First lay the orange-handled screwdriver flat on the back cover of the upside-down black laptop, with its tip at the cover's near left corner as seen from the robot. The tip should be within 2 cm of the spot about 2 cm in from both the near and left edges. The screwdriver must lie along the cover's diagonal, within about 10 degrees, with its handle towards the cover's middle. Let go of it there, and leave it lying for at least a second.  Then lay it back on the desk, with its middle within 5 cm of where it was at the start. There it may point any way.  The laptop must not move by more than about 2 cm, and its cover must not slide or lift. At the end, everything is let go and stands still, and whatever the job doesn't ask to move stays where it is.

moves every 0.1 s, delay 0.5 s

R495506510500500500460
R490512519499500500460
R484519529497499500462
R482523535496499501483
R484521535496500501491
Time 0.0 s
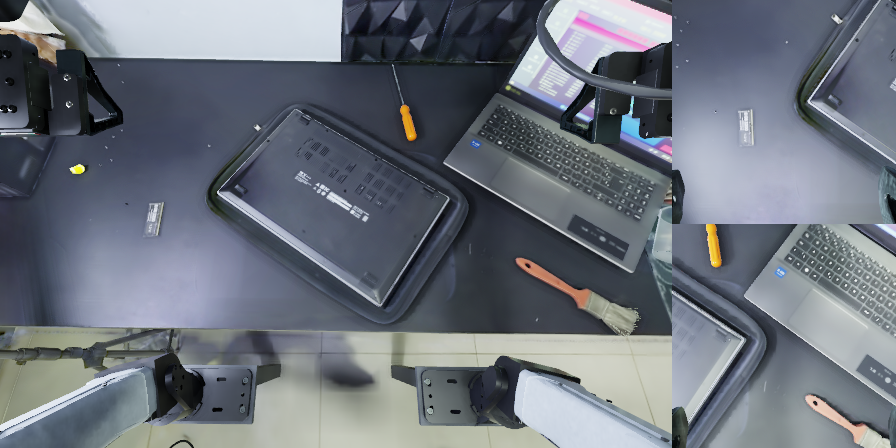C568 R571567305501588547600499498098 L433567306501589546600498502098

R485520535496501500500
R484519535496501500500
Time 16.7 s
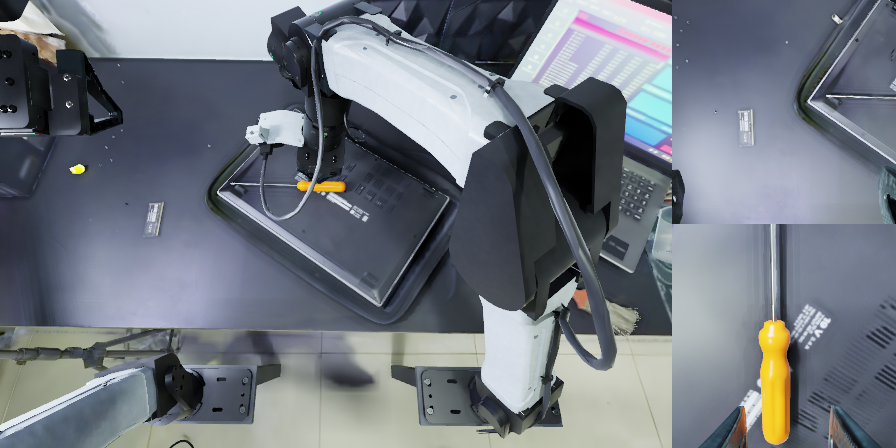C568 R493620323486599500503500600041 L433567306501589546600498502098

R501502499
R501502500
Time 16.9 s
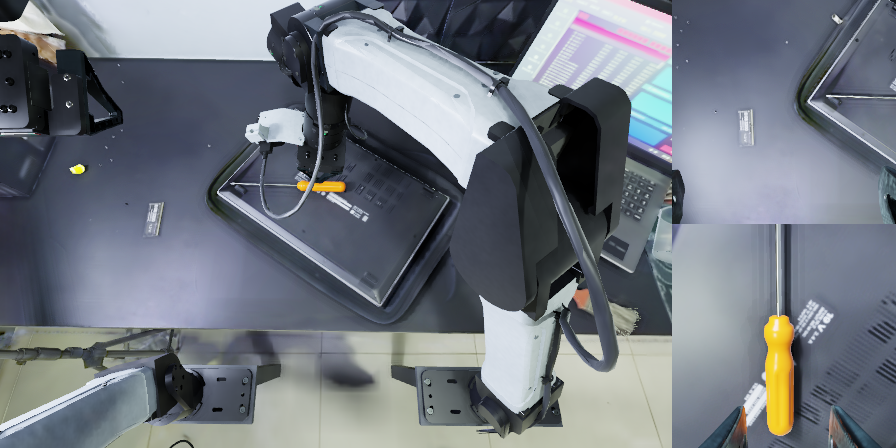C568 R494619323487599499503501600041 L433567306501589546600498502098

R501502500
R501502500
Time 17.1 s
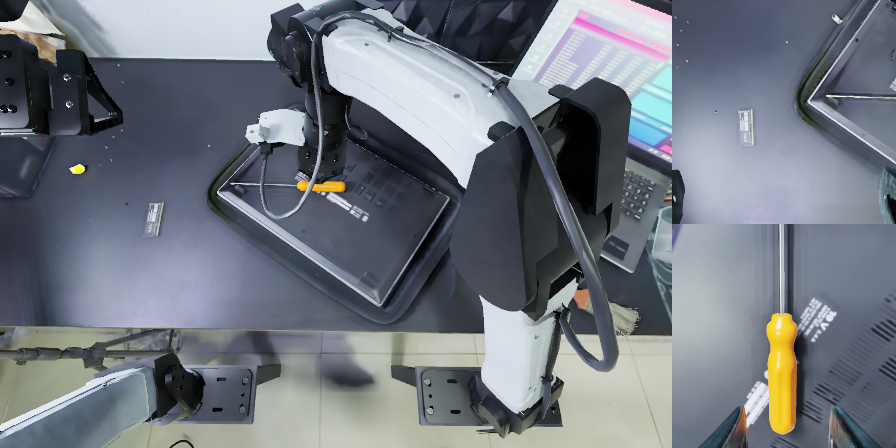C568 R494619323487599499503501600041 L433567306501589546600498502098

R500502499
R500502499
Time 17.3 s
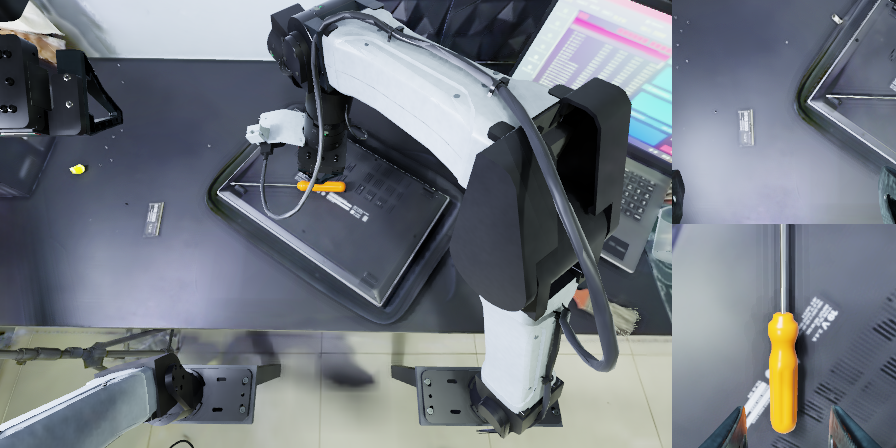C568 R494619322488599499503502600041 L433567306501589546600498502098

R500502499
R501502500
hold
R501512499500501500500
R501520498
R500519499
R497514503502502501500
R495511506503502502500
R497512506503502502500
R497511505502502501500
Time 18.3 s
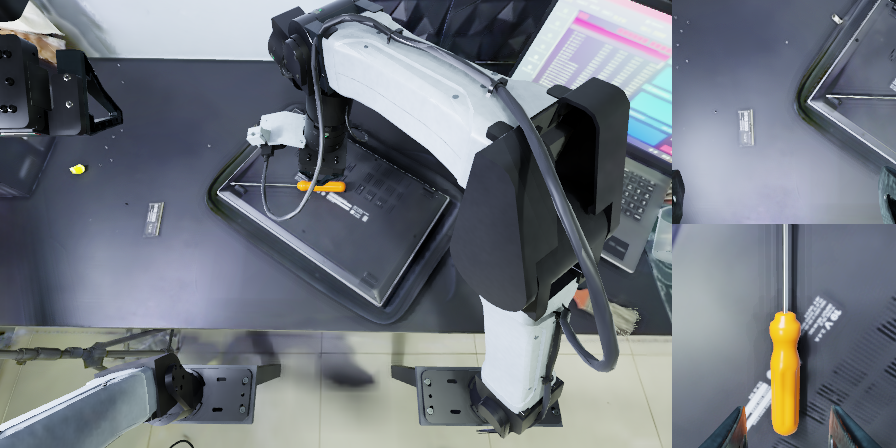C568 R495621321488599498503503600041 L433567306501589546600498502098

R497510505502502501500
R497507505502502501500
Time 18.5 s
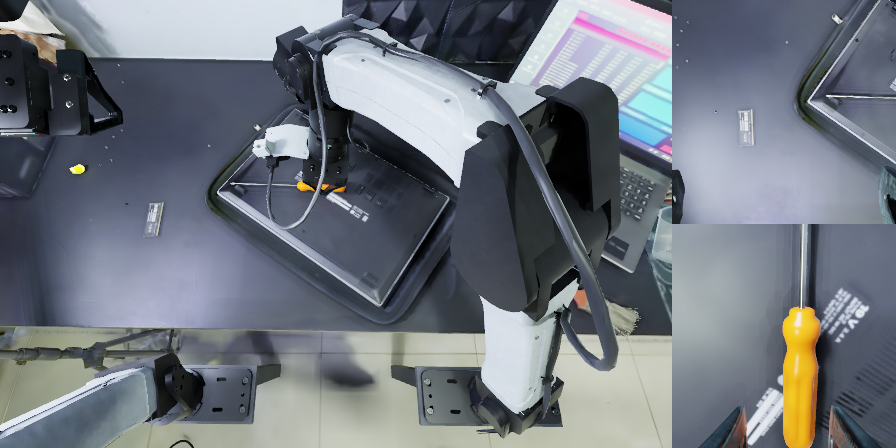C568 R496625320489599496503504600041 L433567306501589546600498502098

R498509503
R499510503
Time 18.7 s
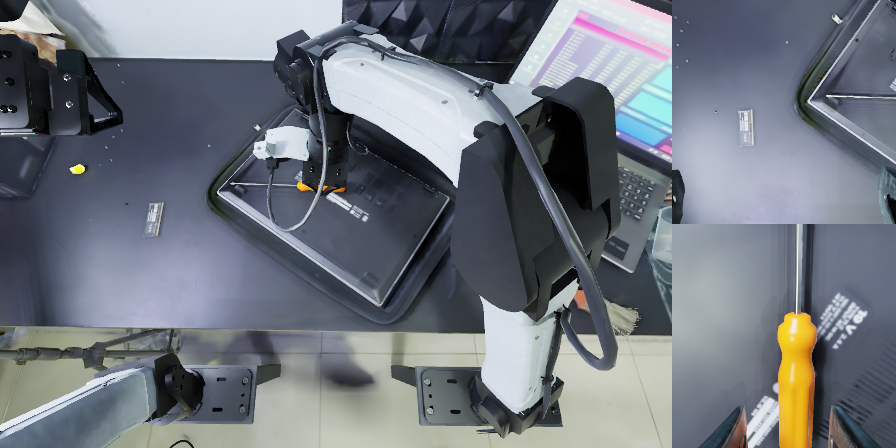C568 R495627321489599497503504600041 L433567306501589546600498502098

R499511503
R499509503
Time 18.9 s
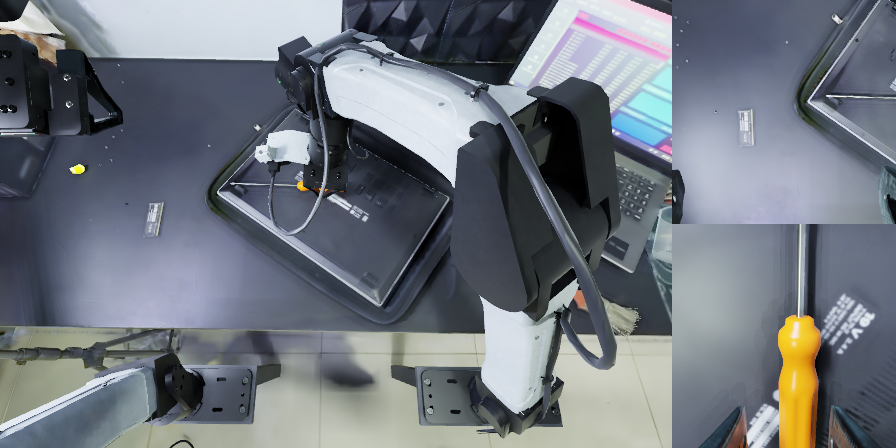C568 R495628321489599497503503600041 L433567306501589546600498502098

R498507503
R498505503
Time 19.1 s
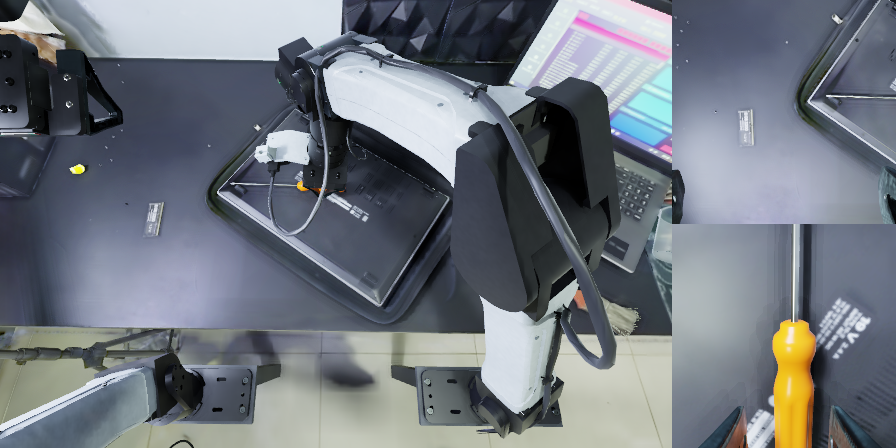C568 R495629321488599498503502600041 L433567306501589546600498502098

R499505502
R499505502
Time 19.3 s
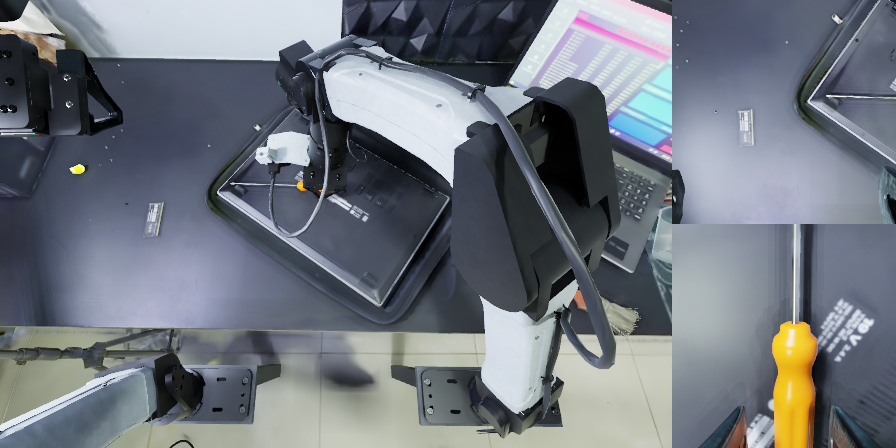C568 R495630321488599498503502600041 L433567306501589546600498502098

R499505502
R500505501
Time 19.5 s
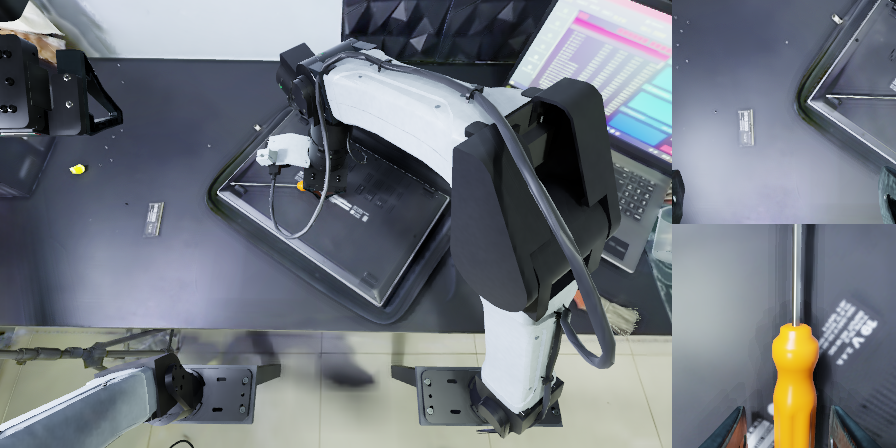C568 R495631321488599498503502600041 L433567306501589546600498502098

R500505501
R501505500
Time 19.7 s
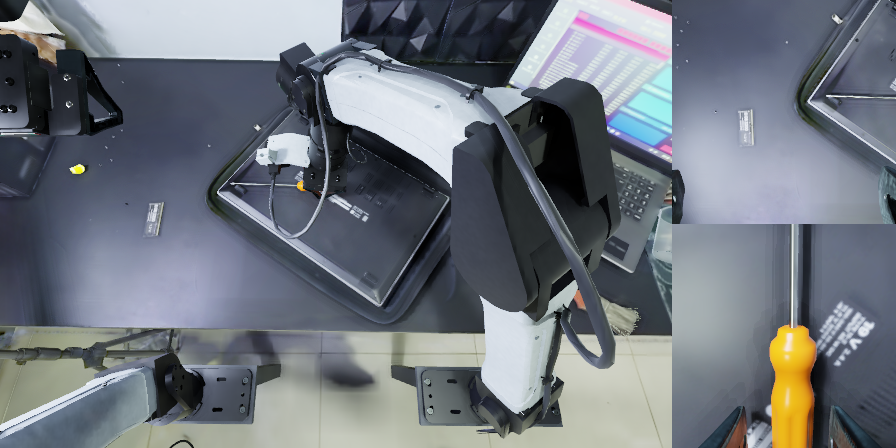C568 R495631321488599499503502600041 L433567306501589546600498502098

R501505500
R501505499
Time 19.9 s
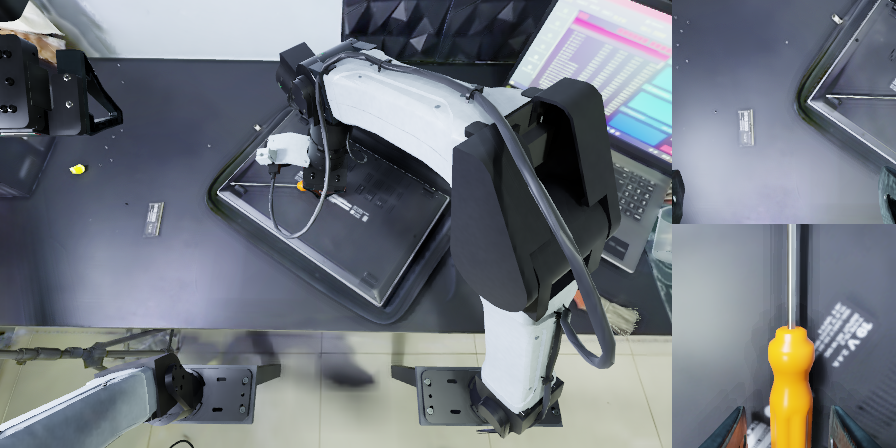C568 R495631321487599499504501600041 L433567306501589546600498502098

R501504499
R501503499
